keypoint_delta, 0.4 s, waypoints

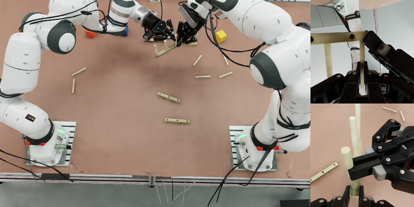R 129 926 738, -54 79 -30, -48 0 88, 17. L 105 879 731, 76 0 -65, 64 -17 75, 8. Camera 1169, 1 91 40, 100 -2 0

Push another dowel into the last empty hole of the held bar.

R503500501490500516507500487 L504508509493490490502486502
